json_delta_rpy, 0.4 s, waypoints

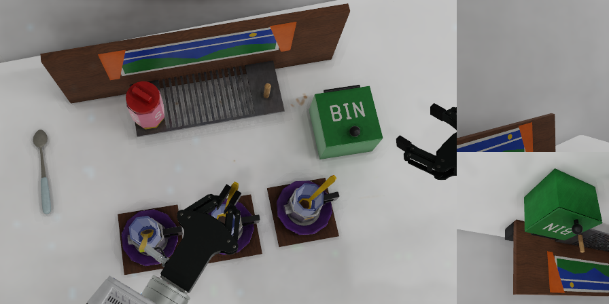R 377 -247 210, 76 49 -42, -54 84 0, 61. L 335 22 189, 76 -65 -3, -66 -76 0, 8. Camera 174 51 929, 29 -5 -96, -16 -99 0

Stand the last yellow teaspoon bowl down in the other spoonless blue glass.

{"right": {"position": {"x": 0.0, "y": 0.0, "z": 0.1}}, "left": {"position": {"x": -0.2, "y": -0.1, "z": -15.1}, "rotation": {"roll": -0.1, "pitch": 0.0, "yaw": 0.0}, "grip": 0.00}}
